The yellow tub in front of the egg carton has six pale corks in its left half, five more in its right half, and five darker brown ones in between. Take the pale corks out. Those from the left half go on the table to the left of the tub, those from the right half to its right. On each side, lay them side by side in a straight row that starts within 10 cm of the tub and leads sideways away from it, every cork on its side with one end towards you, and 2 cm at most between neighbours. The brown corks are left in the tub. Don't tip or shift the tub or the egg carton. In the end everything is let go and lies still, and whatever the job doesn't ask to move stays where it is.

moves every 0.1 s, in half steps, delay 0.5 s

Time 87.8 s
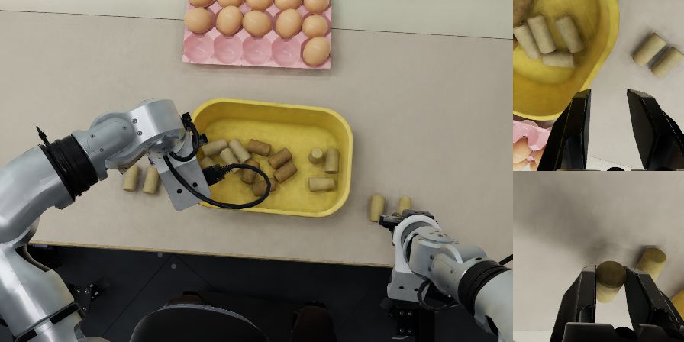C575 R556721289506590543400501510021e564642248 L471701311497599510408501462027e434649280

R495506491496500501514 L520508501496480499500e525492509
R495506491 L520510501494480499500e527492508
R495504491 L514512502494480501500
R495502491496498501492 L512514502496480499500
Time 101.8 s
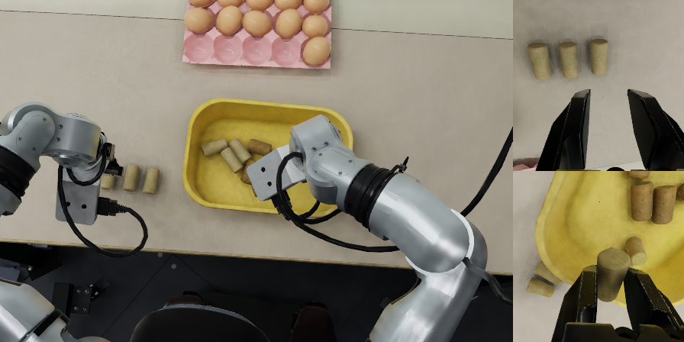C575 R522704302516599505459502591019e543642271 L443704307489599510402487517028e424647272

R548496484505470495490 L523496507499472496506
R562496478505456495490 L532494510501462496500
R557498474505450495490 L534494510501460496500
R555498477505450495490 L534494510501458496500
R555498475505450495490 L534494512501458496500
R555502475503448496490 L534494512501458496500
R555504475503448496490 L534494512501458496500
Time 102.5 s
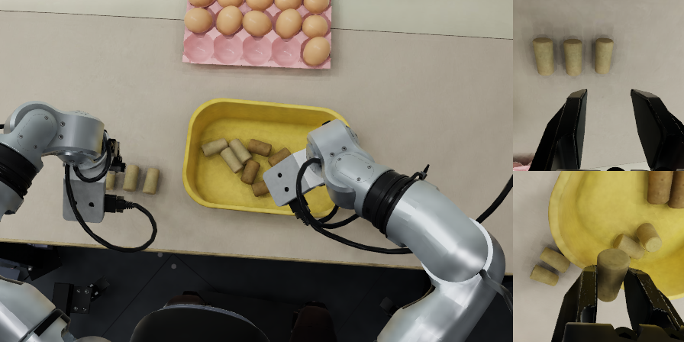C575 R529703301517598508452502588019e548641268 L445704308489599509401488508033e425647273

R557508474503450496490 L534494512501458496500
R559512474503452496490 L534494512501458496500
R559518474503452496490 L536494513501458496500
R559522474503452494490 L536492513501458496500
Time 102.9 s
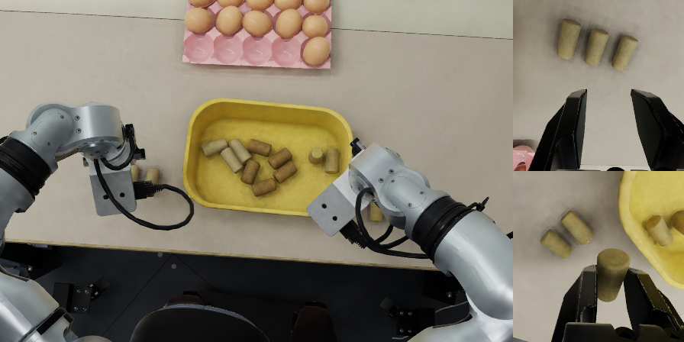C575 R543702297516597517428500570019e558639257 L451703310489599507402490481033e427647275

R555532477503452494490 L536492515503458496500
R551542477501452494490 L536492515503458496500
R536556483501452496490 L536492515503458496500
R527564488503454496490 L536492515503458496500
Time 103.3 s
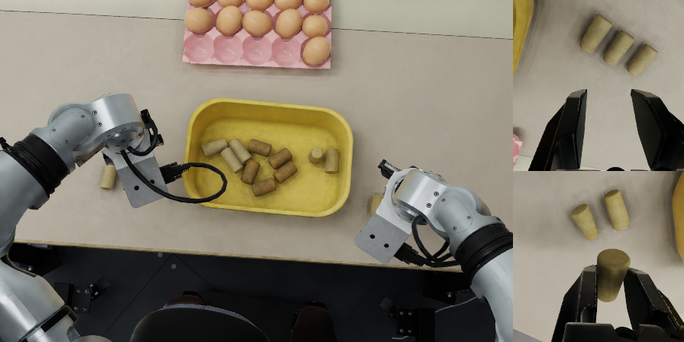C575 R553703294513596524413499550019e562639250 L456703311489599504408492461033e430647277

R513566494503470496490e505534509 L532492516505456495500
R504562501504484497490e504536514 L533492518505456495500e534488512
R495542509504494501490 L535492518505456495500e536488511
R492524515506498501490 L532496516504456497500
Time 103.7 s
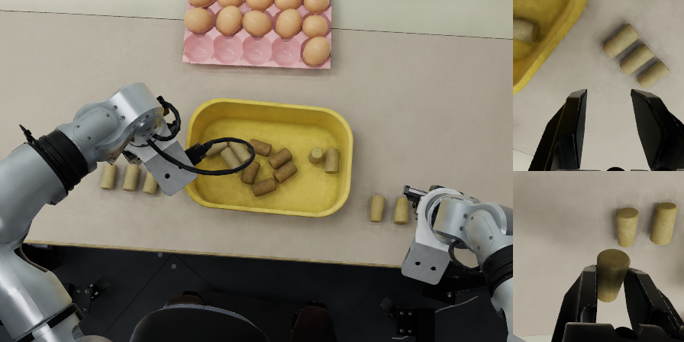C575 R562708291508595530403500524019e565640246 L461703313490599502420493440033e434647279

R491512507 L526502515502456498500
R488506502 L528500516503456496500
R490502499498500502506 L529500518503456496500
R488504498 L528502516503456496500
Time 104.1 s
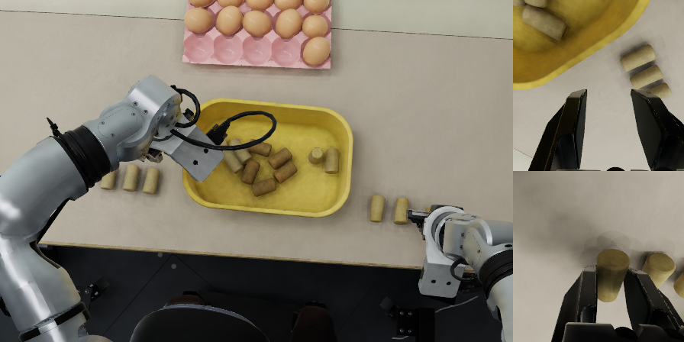C575 R566720289505595531400502509019e566645247 L467702315492600501437495423033e438646282

R492502499498500502514 L524502515503456496500
R492500499 L520502513505456495500
R494498499 L516504512505456495500
R492496499501500504492 L514504512503456496500
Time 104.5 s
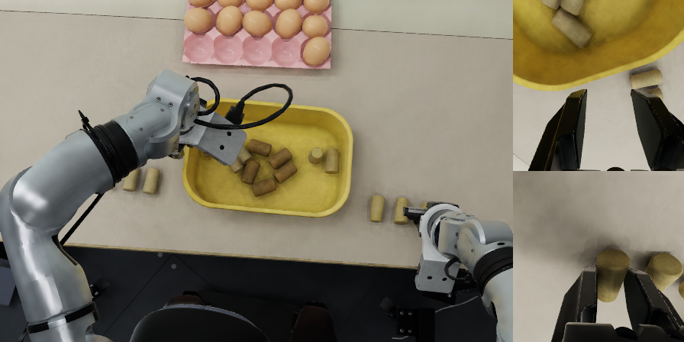C575 R565722291505594533400503508020e565647248 L473703317492600499457496410033e445646284

R496482499500500502491 L511506511503456496500
R495468495498500502494 L511506511503458496500
R495452491 L507504509504472497500
R494452487 L505502507504486499500
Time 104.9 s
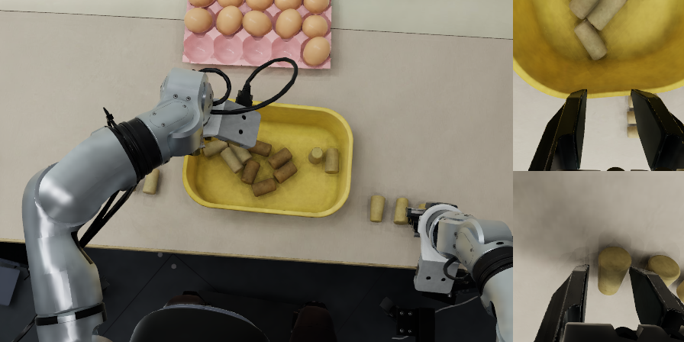C575 R565722290505594532400503508032e565647248 L477705318495600499483498401033e451649285

R492456487 L501502508502494502500
R490466489 L501502506
R493476491 L501500506
R493480493498500502506 L499500504
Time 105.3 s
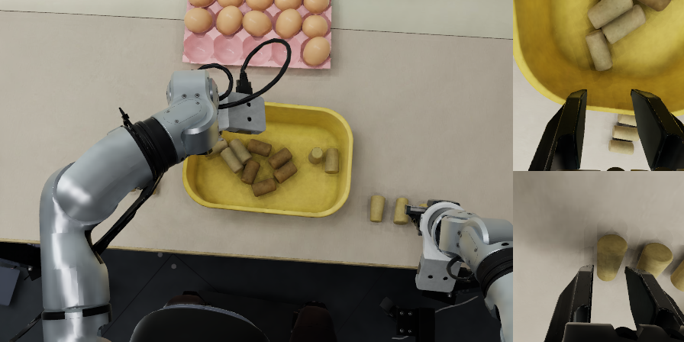C575 R565718291505594533400502508024e566645247 L479706319498600499504499400033e454650286

R493482495498500502506 L499498504
R494482497 L497498504
R495484495 L499498504
R495484495 L499498504
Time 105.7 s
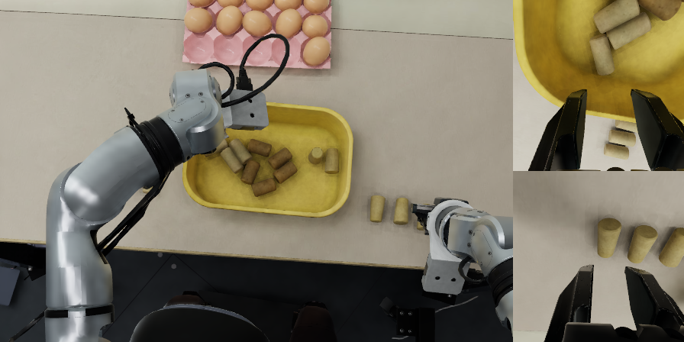C575 R565709289505594533400502508024e566641243 L479707319498600499509499400033e455651286

R494484497 L499498504
R494488497
R494494499
R496498499
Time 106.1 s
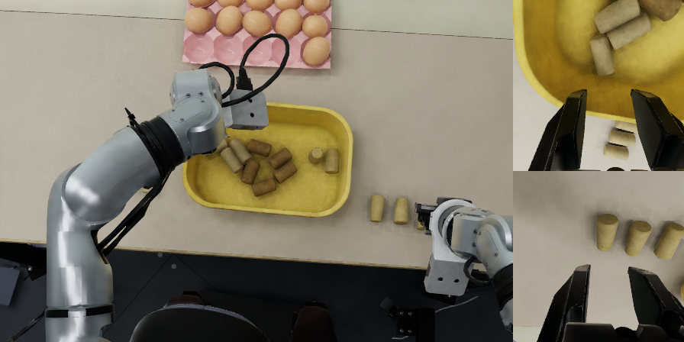C575 R565707289505594532400502508029e566640242 L480707319498600499509499400033e456651286

R494500501
R494500501
R494500501
R496500501
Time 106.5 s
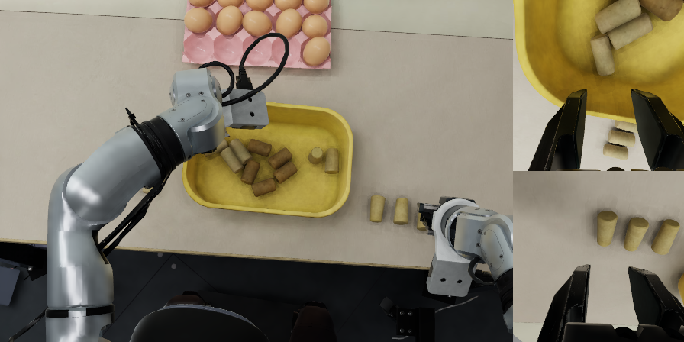C575 R565704288505595532400502508029e566639241 L479707320498600499510499400033e456652286

hold
hold
hold
L504520501500502500500
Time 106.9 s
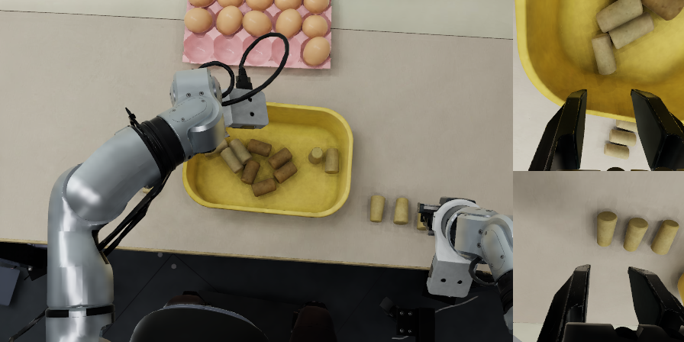C575 R564704288505595532400502508029e566639240 L479707320497600499510500400033e456652286

L506538503500504498500
L506554501498506498500
L504556501498506498500
L504556501
L500556502
L500544502
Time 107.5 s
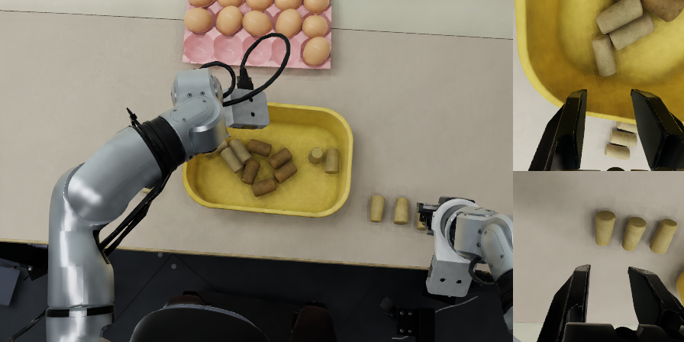C575 R564704288504595532400502508029e566639241 L480708320497600499509500400033e456652286

L500532502
L500518500
L500510498
L500504498500500500477
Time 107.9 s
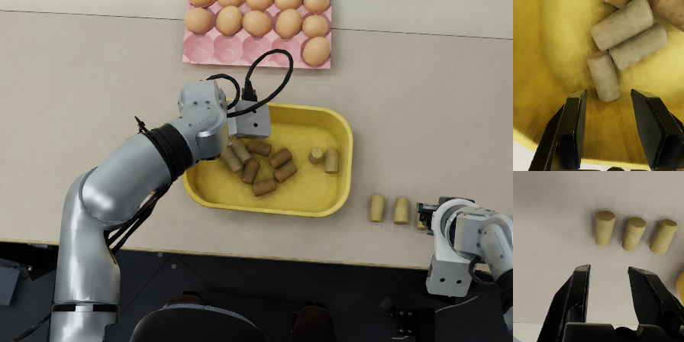C575 R564704288504595532400502508029e566639241 L481718320497600498505498400033e458658286

L499504496500500500477
L499502496498500500486
L499502496498500498492
L498486498498498498492
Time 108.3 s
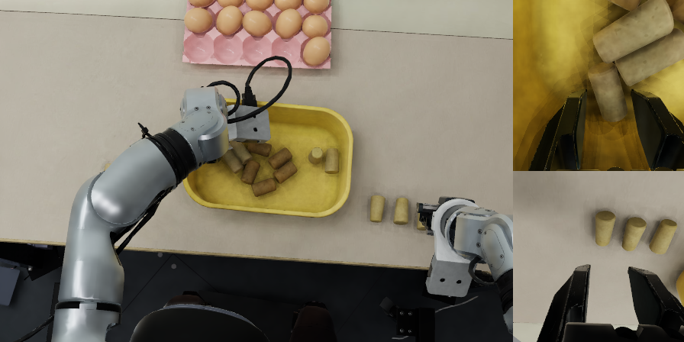C575 R564704288504595532400502508029e566639241 L481723320498600499505499400033e459662286

L498470498500498500492
L500440498496484501490
L504418497492468501490
L501416496488456500490
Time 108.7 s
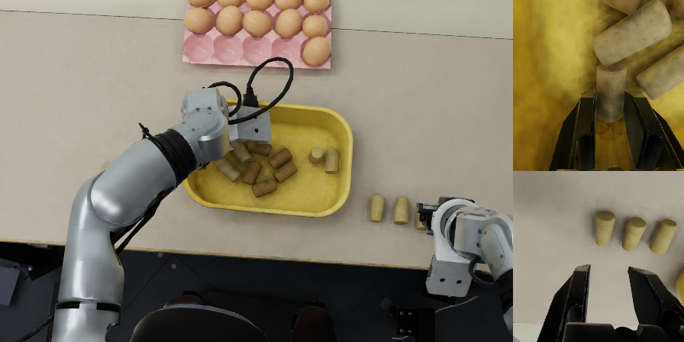C575 R564704288504595532400502508029e566639241 L481723320498600499504499400019e459662286

L499424494488452500490
L496454497492466501490
L496480499496482501490
L496496499498494500490
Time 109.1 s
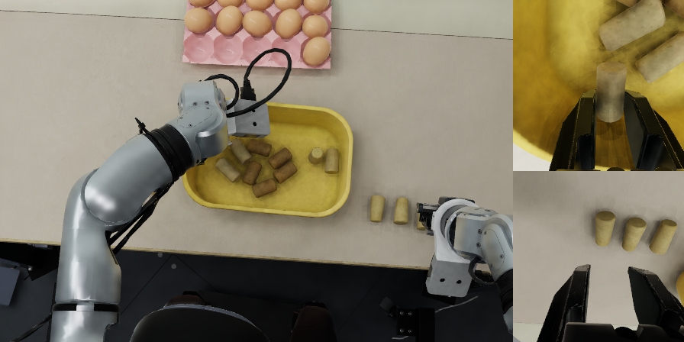C575 R564704288504595532400502508029e566639241 L480714321497600499512499401018e459657286

hold
hold
L498498500
L498498502
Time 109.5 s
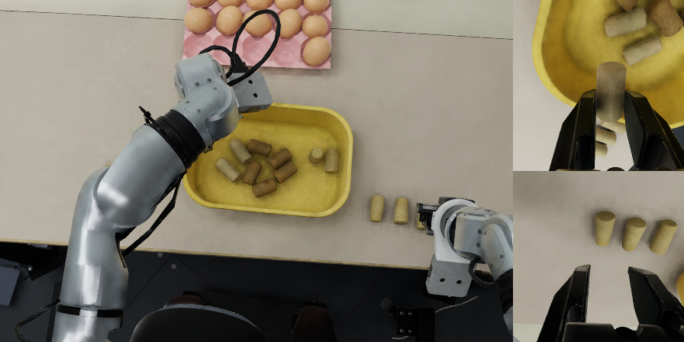C575 R564704288504595532400502508029e566639241 L481705321498600493530494405018e463652285

hold
hold
hold
hold
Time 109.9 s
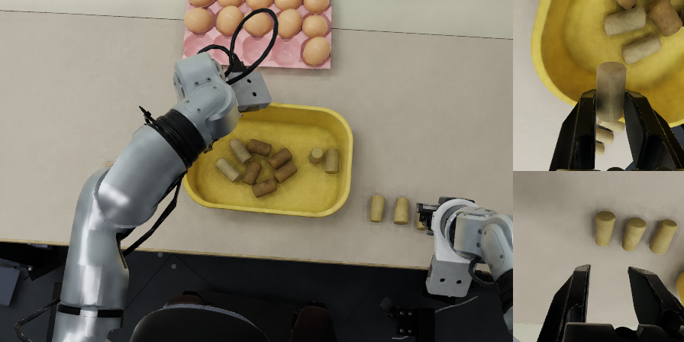C575 R564704288504595532400502508029e566639241 L480705320498600493532494405018e463652285

hold
hold
hold
R493496505500508500521 L485498496500516502490
